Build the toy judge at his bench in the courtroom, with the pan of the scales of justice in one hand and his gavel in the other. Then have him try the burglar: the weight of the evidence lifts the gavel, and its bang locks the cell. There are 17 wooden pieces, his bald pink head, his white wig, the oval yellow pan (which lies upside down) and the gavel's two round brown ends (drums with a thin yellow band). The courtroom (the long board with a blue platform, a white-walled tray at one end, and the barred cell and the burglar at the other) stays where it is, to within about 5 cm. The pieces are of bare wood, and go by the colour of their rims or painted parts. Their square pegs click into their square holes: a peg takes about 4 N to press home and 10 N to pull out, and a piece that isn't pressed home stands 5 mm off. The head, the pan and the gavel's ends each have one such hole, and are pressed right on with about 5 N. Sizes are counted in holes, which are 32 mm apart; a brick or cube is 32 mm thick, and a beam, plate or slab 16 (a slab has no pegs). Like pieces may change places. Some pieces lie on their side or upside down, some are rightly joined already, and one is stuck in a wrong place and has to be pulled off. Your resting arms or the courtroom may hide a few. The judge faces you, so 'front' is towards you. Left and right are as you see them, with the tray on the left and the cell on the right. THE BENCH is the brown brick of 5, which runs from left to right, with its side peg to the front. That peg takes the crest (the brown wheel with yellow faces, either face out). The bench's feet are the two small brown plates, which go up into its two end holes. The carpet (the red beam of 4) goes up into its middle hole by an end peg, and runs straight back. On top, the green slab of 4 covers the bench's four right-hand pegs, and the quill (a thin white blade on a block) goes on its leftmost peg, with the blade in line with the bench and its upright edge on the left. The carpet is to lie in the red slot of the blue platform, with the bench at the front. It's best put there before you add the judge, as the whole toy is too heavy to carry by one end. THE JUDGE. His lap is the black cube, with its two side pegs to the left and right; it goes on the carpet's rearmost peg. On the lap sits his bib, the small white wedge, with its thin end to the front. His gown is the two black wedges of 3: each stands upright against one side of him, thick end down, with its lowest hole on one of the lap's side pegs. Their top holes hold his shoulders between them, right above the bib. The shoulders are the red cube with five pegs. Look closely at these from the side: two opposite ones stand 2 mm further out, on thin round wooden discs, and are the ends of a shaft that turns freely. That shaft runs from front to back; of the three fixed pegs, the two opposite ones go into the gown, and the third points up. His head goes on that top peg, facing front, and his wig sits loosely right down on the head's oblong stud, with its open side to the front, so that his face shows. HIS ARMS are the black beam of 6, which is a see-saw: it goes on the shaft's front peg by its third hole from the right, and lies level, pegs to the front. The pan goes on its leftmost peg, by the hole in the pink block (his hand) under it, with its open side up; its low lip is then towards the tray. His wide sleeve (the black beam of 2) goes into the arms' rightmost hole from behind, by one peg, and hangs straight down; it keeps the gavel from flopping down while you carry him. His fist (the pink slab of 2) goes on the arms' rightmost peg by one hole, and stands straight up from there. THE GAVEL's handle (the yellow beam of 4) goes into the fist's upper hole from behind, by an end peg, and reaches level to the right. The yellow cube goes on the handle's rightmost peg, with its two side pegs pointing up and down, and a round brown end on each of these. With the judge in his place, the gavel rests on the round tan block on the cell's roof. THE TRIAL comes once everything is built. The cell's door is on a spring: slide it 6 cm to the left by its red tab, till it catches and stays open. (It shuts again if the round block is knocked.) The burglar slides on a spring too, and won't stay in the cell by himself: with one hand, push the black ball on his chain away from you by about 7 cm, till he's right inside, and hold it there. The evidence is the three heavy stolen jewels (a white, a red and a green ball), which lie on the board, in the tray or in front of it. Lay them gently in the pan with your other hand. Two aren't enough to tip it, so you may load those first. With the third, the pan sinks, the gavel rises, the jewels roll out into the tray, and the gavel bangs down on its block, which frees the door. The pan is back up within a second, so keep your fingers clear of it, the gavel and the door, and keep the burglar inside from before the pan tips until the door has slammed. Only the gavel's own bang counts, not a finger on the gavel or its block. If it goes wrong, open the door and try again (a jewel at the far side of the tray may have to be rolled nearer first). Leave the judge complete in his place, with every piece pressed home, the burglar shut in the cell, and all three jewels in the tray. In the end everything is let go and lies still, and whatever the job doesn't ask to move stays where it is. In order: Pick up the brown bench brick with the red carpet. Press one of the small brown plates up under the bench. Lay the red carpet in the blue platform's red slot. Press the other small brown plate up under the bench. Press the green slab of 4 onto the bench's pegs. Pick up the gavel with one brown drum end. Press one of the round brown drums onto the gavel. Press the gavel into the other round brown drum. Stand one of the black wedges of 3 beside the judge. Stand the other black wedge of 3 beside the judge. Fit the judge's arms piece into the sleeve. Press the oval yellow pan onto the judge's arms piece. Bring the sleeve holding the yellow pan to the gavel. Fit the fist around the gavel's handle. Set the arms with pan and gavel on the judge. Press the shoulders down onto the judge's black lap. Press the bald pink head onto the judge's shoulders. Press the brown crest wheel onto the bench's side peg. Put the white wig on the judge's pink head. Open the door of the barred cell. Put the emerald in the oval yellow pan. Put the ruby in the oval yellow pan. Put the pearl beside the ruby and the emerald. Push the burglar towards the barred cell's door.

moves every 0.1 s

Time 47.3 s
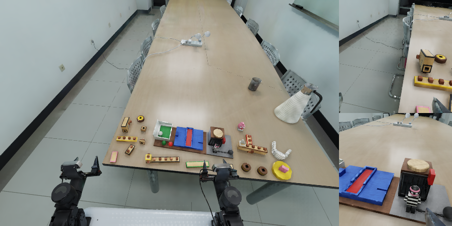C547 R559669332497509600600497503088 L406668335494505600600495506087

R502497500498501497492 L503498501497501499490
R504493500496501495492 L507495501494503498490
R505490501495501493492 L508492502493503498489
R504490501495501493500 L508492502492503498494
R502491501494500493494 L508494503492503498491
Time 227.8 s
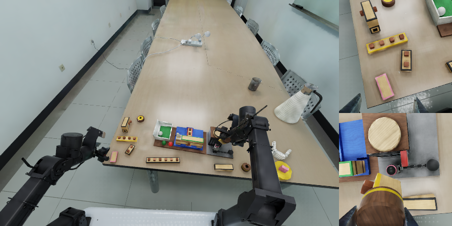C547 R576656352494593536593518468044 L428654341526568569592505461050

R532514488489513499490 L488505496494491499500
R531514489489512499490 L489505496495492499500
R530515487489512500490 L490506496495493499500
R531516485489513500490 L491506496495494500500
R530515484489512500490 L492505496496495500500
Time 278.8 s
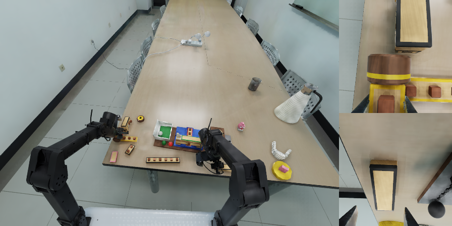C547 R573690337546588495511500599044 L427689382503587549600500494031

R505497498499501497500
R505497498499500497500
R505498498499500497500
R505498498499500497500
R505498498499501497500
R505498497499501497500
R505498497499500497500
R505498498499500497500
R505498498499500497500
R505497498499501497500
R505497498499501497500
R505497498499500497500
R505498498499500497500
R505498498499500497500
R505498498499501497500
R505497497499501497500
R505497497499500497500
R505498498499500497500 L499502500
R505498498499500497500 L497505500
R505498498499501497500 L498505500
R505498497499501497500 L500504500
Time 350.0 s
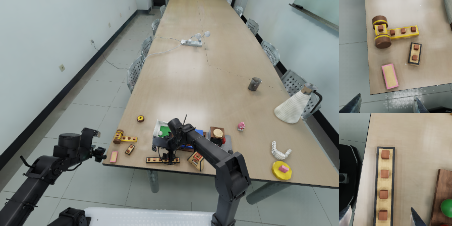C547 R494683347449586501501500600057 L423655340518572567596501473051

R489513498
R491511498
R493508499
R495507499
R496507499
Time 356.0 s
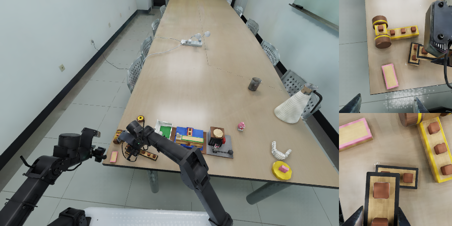C547 R453688356456588517538501592031 L423655340518572567596501473051

R489501503502504502490
R493497504502503502490
R496499504
R498502504
R499504503
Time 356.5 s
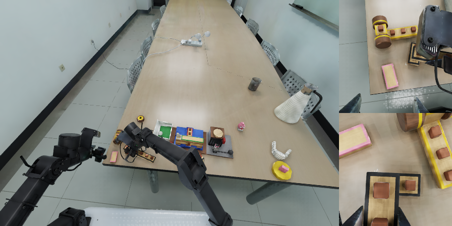C547 R451690356456587519541500591031 L423655340518572567596501473051

R499505502
R499503503
R499499503
R499498503
R499497503
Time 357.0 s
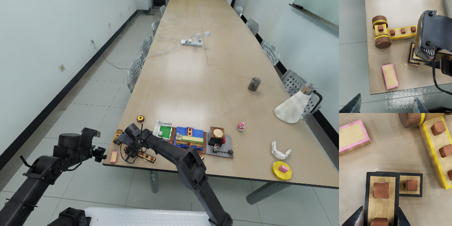C547 R451692356456587520541500591031 L423655340518572567596501473051

R499497503
R499497503
R499496503
R499497503
R499497503
R499496503
R499496503
R499497503
R499497503
R499496503
R499496503
R499496503
R499496503
R499496503
R499497502
R500498502
R500498501
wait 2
R500504500
R499508499501500499490
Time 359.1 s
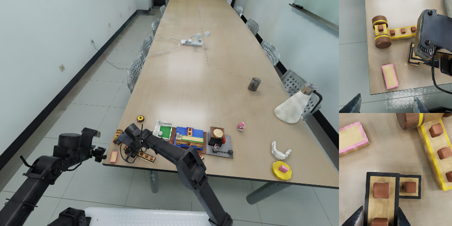C547 R451692356455587520541500591031 L423655340518572567596501473051

R499508499
R499506499
R500504499
R500503499
R500504499
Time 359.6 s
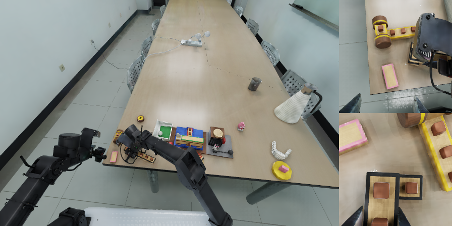C547 R450693356456587521541499591031 L423655340518572567596501473051

R500505499
R500505499
R500505499
R501504500
R501504500
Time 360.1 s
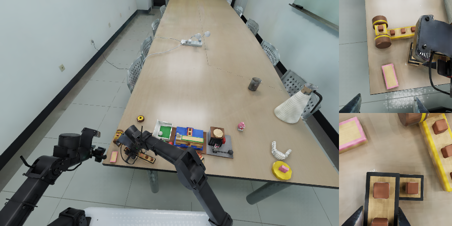C547 R450694356456587521541499591031 L423655340518572567596501473051

R500503500
R499504499
R500504497
R501503496
R503502497
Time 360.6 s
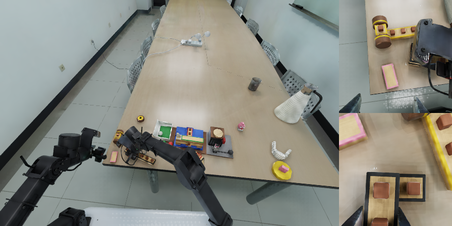C547 R451696356456588521541499591031 L423655340518572567596501473051

R504499499
R502498501
R501498503
R499498501
R497500499
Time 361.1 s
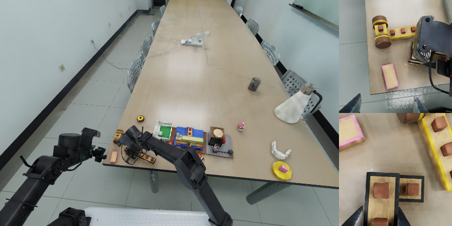C547 R451695357456587522542499591031 L423655340518572567596501473051

R499502496
R501503494
R503502495
R504499498
R501499500
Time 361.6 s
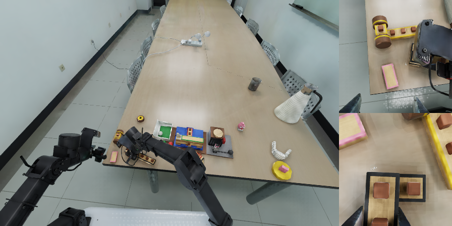C547 R451696356456587521541499591031 L423655340518572567596501473051

R498499502
R502506500498499497490
R506514497497500495490
R508517495497500495490
R509517494497500495490
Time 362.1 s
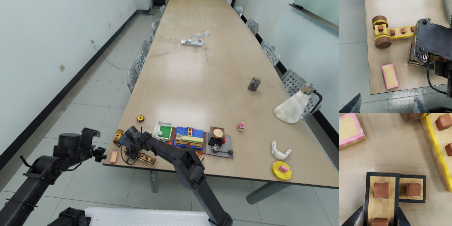C547 R450697356457588521541499591031 L423655340518572567596501473051

R511520494497500494490
R512521493496500493490
R513521493496500493490
R513522492496500492490
R513523492496500492490
R513522492496500493490
R512521491495500493490
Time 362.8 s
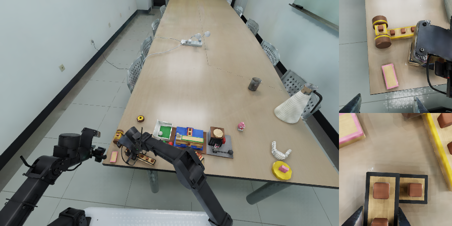C547 R451698356456588520541499591031 L423655340518572567596501473051

R513522491495500492490
R514523490495500492490
R513522491495500492490
R513522491496500492490
R513522491496500492490
R513522491496500492490
R513522491496500492490
R513522491496500492490
R513522491496500492490
R513522491496500492490
R513522491496500492490
R513522491496500492490
R509515494497500495490
R505509496498500497490
R503506497499500498490
R501502499500500499490
R501503499
R502504498
R500498501501499501490
R498493503503498504490
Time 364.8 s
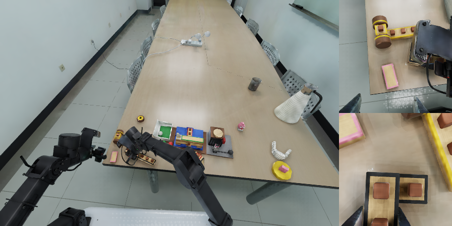C547 R450698356456587520541499591031 L423655340518572567596501473051

R496488505505497506490
R495483506507496507490
R492474507509495510490
R491468508510494512490
R491462510513493514490
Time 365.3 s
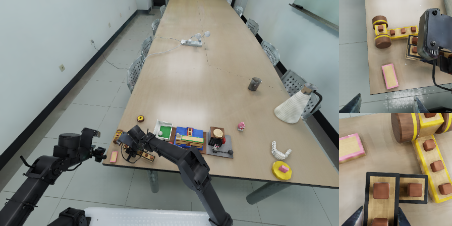C547 R449690360445579527537494593031 L423655340518572567596501473051

R492458510515493515490
R493454509516492515490 L493495502496501500500
R493452508517492515490 L486490503492501499500
R496452505518492515490 L483485504489503494500
R498452504518493514490 L482483503486504490500
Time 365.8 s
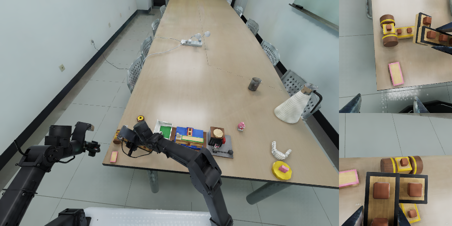C547 R447673363427558537531479593031 L417650343520577560597494475051

R500451502518493514490 L494486504486505485500
R502450501519493514490 L506491504487505482500
R504452498520493513490 L516494505487503481500
R505453496520494513490 L518494507487501481500
R507454494521494512490 L521494508487500480500
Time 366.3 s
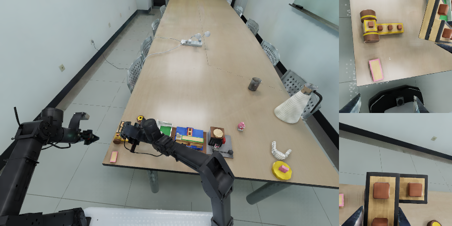C547 R449654363415532543529460587031 L419645348542579544591465476051

R508455493521494512490 L522495508486500480500
R510457492522495512490 L523496508485499481500
R512459490522495512490 L524496508485499481500
R514464488522496511490 L526496507484499482500
R515466486522496511490 L527496507483498482500
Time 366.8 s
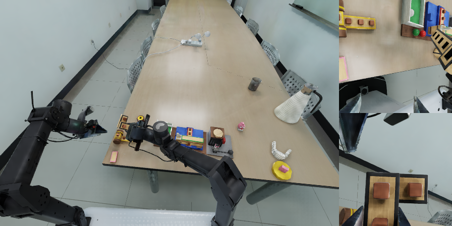C547 R455640360410505542531440574031 L428644354562574528578439489051

R515477484521497510490 L527498506482498483500
R516486483521498509490 L527498506482498483500
R515497484519498508490 L527498506482498484500
R515503485517499507490 L527497506481498484500
R513503487513499506490 L527498506480499485500
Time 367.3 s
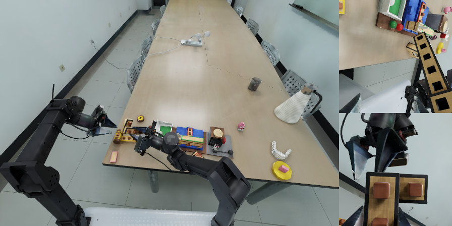C547 R462639353409485538536427558031 L439645359576564512563423510051

R510504489510499504490 L527498506480499485500
R506499493507500503490 L527499505479498486500
R503497497504500502490 L527498505479498487500
R501497499 L527499505479498487500
L527500505478498488500
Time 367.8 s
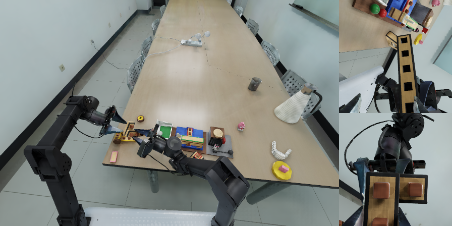C547 R464639351409480537538425554031 L450647364586551497548420535051

L528500504479498489500
L528501502480498490500
L519498500487499493500
L516499498493499495500
L516500497497499496500
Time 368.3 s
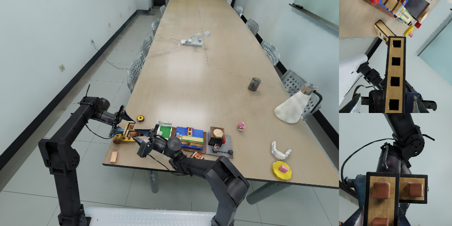C547 R464639350409479537539425553031 L460650365590543490541425551051

L516501497498499497500
L516498496499500497500
L512496496499500497500
L509496496499500497500
L508496496499500497500
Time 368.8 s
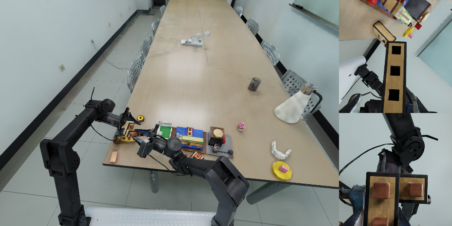C547 R464639350409479537539424553031 L465652365590542490541425551051

L509497496498500497500
L509497496498500497500
L509496495499500497500
L506494495
L503493496
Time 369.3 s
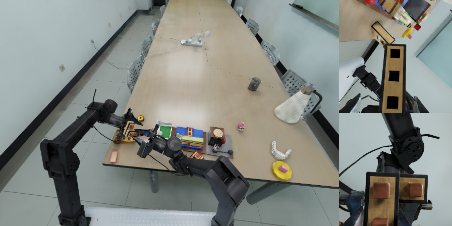C547 R464639350409479537539424553031 L468653364590542490540424552051

L502494496
L502495496
L502495496
L502495496
L501495496
L501494496
L502494495
L502495495498501498500
L501494496498501498500
L501494496
L502496496
